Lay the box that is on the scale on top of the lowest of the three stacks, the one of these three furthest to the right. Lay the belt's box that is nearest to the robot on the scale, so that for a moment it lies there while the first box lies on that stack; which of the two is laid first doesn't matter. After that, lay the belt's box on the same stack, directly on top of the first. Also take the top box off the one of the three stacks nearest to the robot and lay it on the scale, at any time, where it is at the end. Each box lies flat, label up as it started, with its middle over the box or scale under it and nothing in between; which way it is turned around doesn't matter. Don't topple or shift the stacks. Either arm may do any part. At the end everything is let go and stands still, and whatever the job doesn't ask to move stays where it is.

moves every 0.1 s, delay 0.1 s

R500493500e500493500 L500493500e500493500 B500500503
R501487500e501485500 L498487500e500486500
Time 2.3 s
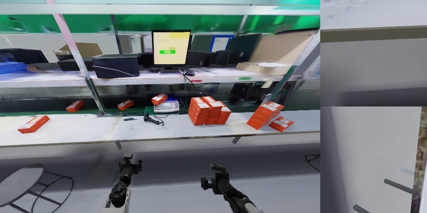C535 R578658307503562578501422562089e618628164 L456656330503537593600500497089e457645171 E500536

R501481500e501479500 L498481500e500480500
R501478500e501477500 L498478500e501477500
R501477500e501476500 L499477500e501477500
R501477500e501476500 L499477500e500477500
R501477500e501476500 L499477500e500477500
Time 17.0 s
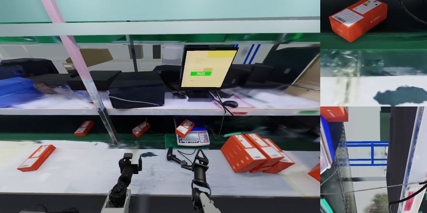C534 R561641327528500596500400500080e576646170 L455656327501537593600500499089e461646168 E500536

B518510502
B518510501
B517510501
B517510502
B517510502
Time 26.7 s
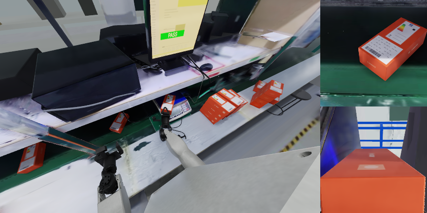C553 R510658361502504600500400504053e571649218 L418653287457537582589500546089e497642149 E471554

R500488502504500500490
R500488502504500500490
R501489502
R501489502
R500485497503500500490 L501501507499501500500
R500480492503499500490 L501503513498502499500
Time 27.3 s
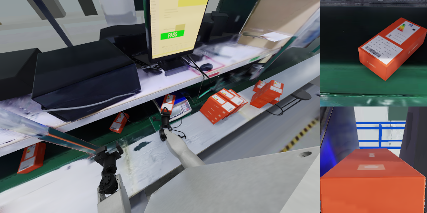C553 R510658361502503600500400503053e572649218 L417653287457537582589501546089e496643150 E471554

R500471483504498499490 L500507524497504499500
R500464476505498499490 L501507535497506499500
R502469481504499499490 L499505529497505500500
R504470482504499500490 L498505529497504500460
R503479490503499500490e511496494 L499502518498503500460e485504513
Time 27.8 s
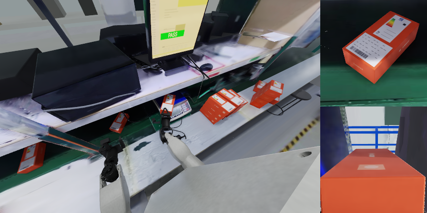C553 R509649352499502600500400502053e576648212 L418657298463542583592501540082e490646158 E471554

R505473486504498499490e511495489 L502507523497504499460
R505469481504498499490 L500508529496505499460
R503469483505498500490 L500505526497504499460
R508473484504498500490 L499502529498504500475
R515474486503497500490 L500505532497505500495
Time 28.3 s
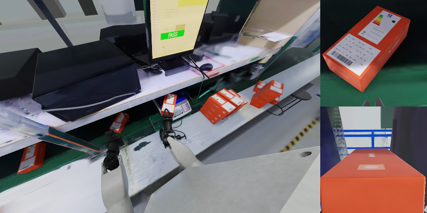C553 R510640344496501600500400501053e581645206 L418662310469547583594501534002e482649168 E471554

R521466483504497499490 L502514536494507498500
R515474488503498499490e513490484 L498504528497504499500
R518478489503497499490e514489483 L496501528498504500500
R524475490503497500490 L500506531496505500500
R531470487503497501490 L502514536494506499500
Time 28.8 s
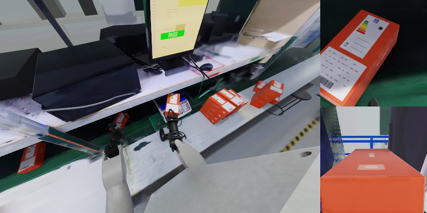C553 R518632338491500600500400500053e589642199 L419667323478553582597501526000e474651180 E471554

R524478491503497500490 L498504527497504500500
R523480492503497499490 L496501527498504500500
R526476492503496500490 L499508529496504500500
R532471489503496500490 L502517533494505499500
R524478492503498499490e524485490 L501506524497504499500
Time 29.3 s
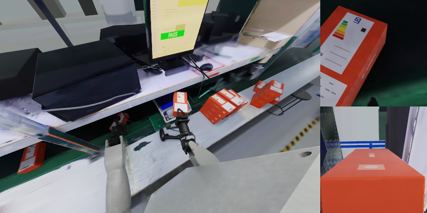C553 R531625334486500599501400500053e602636193 L420675337485561578598501518000e466651192 E471554

R522483495503499499490 L499504524498503500500
R527483498503499500490 L502510526497503500500
R537479499504499500490 L504520529494504499500
R539482501503501499490 L505516528496504499500
R535488504 L503512527497503500500
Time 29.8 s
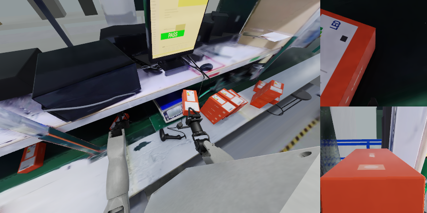C553 R547620333485500599500400500053e613629189 L421683348491566574599500512000e461649204 E471554

R534489506503502500490 L503514524497502500500
R523488504504501500490 L503509516
R522489505503501500490 L502506513
R527490507502501500490 L501507513500501500500
R537489509503503499490e500494493 L500513515498502500500
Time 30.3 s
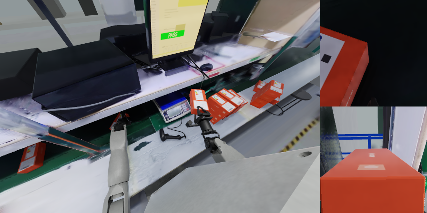C553 R561620336487501599500400501053e619624186 L421690356493569572600500510000e459647214 E471554

R525489506504502500490e493497492 L500506512
R523492505503502501490 L496500511
R528493507502503501490 L493500510501499501500
R538491510502504499490 L491503509
R526491507503502499490e487502495 L495501507
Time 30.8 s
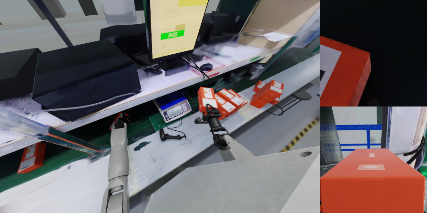C553 R577619340493500600501400500053e618622183 L420695361494570571600500508000e457645219 E471554

R522492506503501500490e482505494 L492498507501498500500
R528491507503503501490 L488496508501496500500
R536492510502504500490 L486496509500496500500
R526490508503502499490e489505501 L490496507
R522491507e485507501 L488495507501496500500
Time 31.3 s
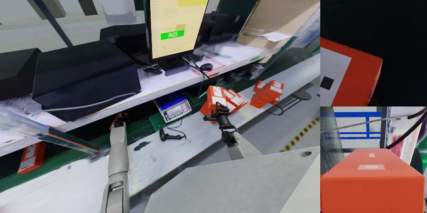C553 R592619343497500600499400500053e615623182 L416696363491571570599500512000e457643223 E471554

R528491508502501501490 L485495507501494500500
R537492510502503501490 L484496508500494501500
R526490508503502499490e495505506 L490496507500496501500
R521490508503498499490e494506507 L488495507501496500500
R526489508503497500490 L486496507501495500500e495494508
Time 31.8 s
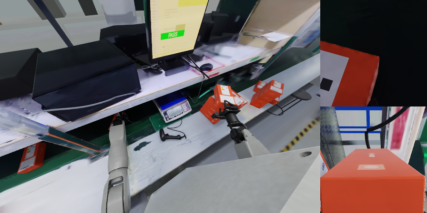C553 R606619347498500600499400500053e613626184 L410696366486570570598500519000e457642227 E471554

R537491509502498501490 L483496506500494501500
R527491507e500504509 L487495505500496501500
R521490508503496499490e498506511 L486495504500496501500
R525489509504495500490 L484496504500495501500
R534491510503495501490 L481496504500493501500
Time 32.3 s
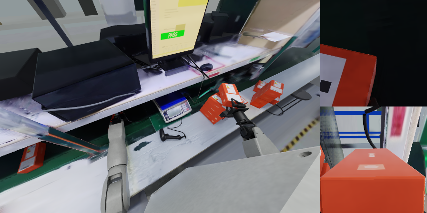C553 R619620350493500600500400500053e613628187 L404696368481570568596500527000e456640231 E471554

R528488508503497499490e504504513 L487496504501495500500
R524488508502496499490e501507515 L488497503501496500500
R525489509503495501490 L486497502500495500500
R532493510502494501490 L482497502500494501500
R528488508503496499490e510502516 L486496502500495501500e493494505
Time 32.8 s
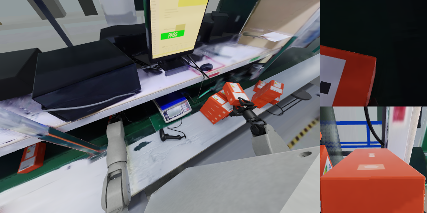C553 R634620353486500599501400500053e617630193 L398695369475570567594500535000e456638235 E471554

R526486508503496500490e507504518 L487497502500496500500e492495504
R525488510504495502490 L482497500500495501500
R533492511502494501490 L479496500500494501500
R528487509503496499490 L484496499500495501500
R527485509503496499490e513498519 L488496500500496500500
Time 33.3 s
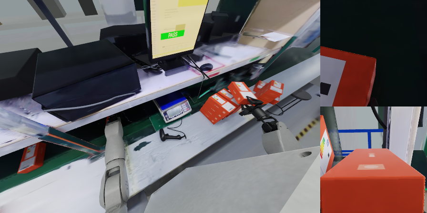C553 R650620356479501598500400501053e624629201 L391695369470570564591500542000e454636238 E471554

R526487509503494501490e514498521 L486497499500495500500
R533490512503495502490 L482497498500493501500
R527487511504497501490 L487496499500495501500
R526486510504496500490 L491493500500497500500e493496500
R527488510503494501490 L491491500500497500500e493497499
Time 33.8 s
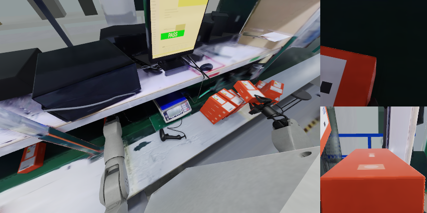C553 R663620359472500596500400500053e633627209 L386695368465570562587500549000e454635240 E471554

R536490512502494500490e535476521 L487488499500496501500
R528486510503497500490e530477513 L489489500500497501500
R526488509503496500490 L495483499
R527489511503494501490 L500476497501499501500
R524491511503496501490 L501479498
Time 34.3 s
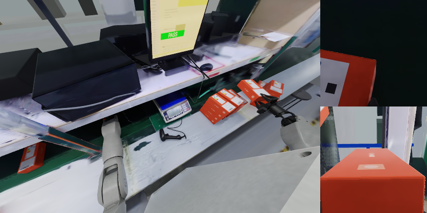C553 R676621362463500593500400500053e644620215 L383690368462570561585501552000e453635239 E471554

R518487510503498500490e520480512 L504482486502500501500
R509483507505498501490e519480507 L509486473
R506488506 L507490474e500514469
R506487504 L504494472501501501540e497513466
R501487503503499501490 L502492466501502502540
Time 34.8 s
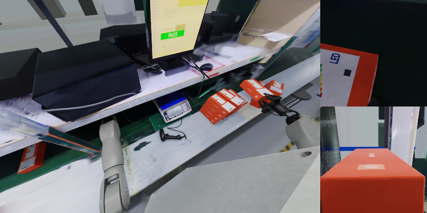C553 R684622364461501592499400501053e651614220 L386681362462568563585499553004e455640230 E471554

R499488503503499501490e507491500 L503484462502501503540
R499487503503499501490e507490500 L503495471500501501521
R500487503 L505497472500501501508
R501486503503500501490 L506493468501501501500
R500486503503501502490 L505484466503502502500
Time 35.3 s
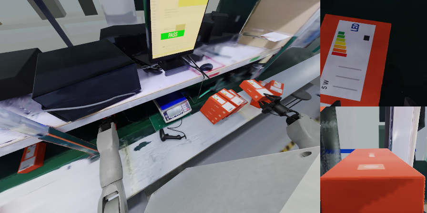C553 R684623364459501591499400501053e652612220 L388677348461565565586501550048e455646215 E471554

R500486503503501502490 L504493471e496504466
R500487503503500501490 L503499474
R500488502503500501490 L501495477500500501500
R501488502503500501490 L503491482
R500487502503500501490 L504494484501501501500
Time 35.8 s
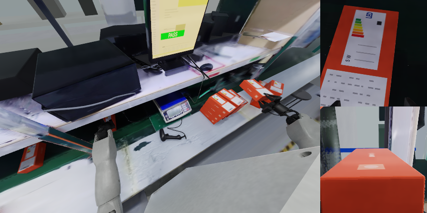C553 R684622364460501592500400501053e652612220 L390672336462563568587500549048e455648201 E471554

R500487503503500501490 L503497486e494499481
R500487503503500501490 L501498488e492498484
R500487503503500501490 L498496490
R500487503503500501490 L500495492501501501500
R500487503503500501490 L502496492
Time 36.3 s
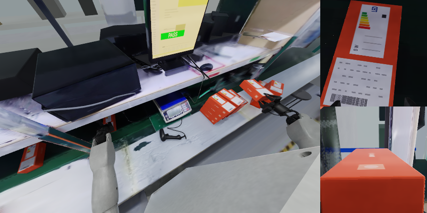C553 R684622364460501592500400501053e653612220 L390671331462562568587500548048e454649195 E471554

R500488502503500501490 L502498491
R500492502 L502498493
R500495501 L501498496e494497493
R500497501 L500497498e493497494
R500497500 L497497498
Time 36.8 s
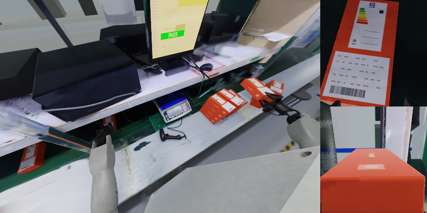C553 R684620364460499592501400499053e653612220 L391671328463562569588499548048e454649191 E471554

R500497500 L499497500
R500497501 L501497501
R500497501 L501497501
R500497501 L500497500
R500497501 L500498500
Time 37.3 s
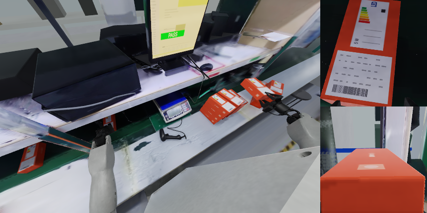C553 R684620364460499592501400499053e653612220 L391671328463562569588500548048e452648191 E471554

R500497500
R500497500 L500498500
R500498500
R500498500
R500498500
R500498500
R500498500
R500498500
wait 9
R499504502500498500490
R498510504499497500490
R496523507498495499490
R496531508498493498490
R497534508498494499490e513486519
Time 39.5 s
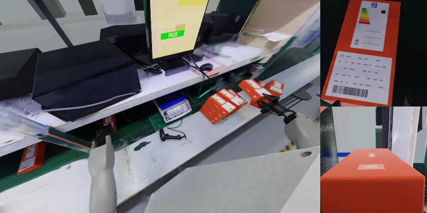C553 R684626366456498590501400498053e653612224 L391671328462562569588500548048e452648191 E471554

R499535508497495499490
R501523505498497499490
R501523503
R499525502e505493511
R499525502e507490511
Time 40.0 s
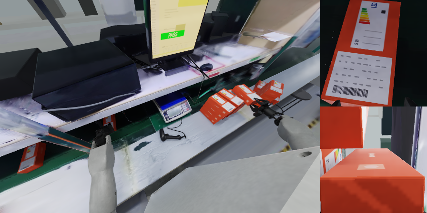C553 R683641368451499587501400500053e656610230 L391671328462562569588500548048e452648191 E471554

R501520501
R504508501
R502506501
R499504501e504493504
R500502501e506491503
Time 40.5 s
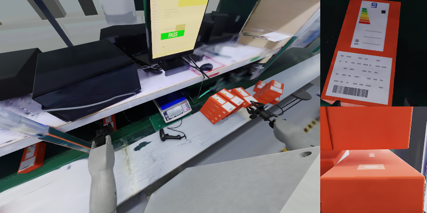C553 R683648368451499587502400500053e657609234 L391671328462562569588500548048e452648191 E471554

R500501500499499498538
R501501499499499498538
R500505498498499498528
R500508498496499498508
R499509498496500498500
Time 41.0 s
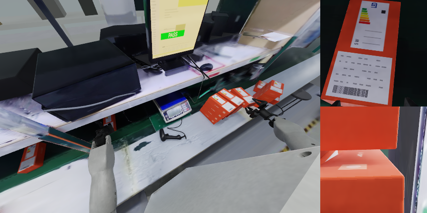C553 R683646369451496587502400497088e659607235 L391671328462562569588500548048e452648191 E471554

R499509498496500498500
R500509497497499498500
R500508496497499498500
R499508497497499498500
R499508497496500498500
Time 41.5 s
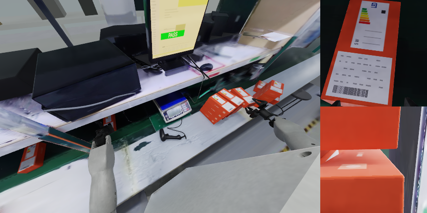C553 R683646369451497587502400497089e659607235 L391671328462562569588500548048e452648191 E471554

R500509496496500498500
R502509492497500498500
R503509490497499498500
R506509486497499499500
R508511483496500498500
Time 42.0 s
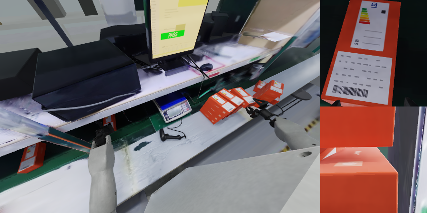C553 R683645368451496587502400496089e659606234 L391671328462562569588500548048e452648191 E471554

R509511479496500498500
R510512476496500498500
R511510474495499499500
R512507474495499498500
R512499475496500498500e499496481
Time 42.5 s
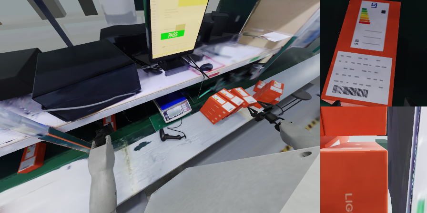C553 R688644361451496587502400497089e660604229 L391671328462562569588500548048e452648191 E471554

R510494476496500498500e501492479
R506491479496500499500
R504491482495499499500
R503493488496499498500
R502497491496499498500
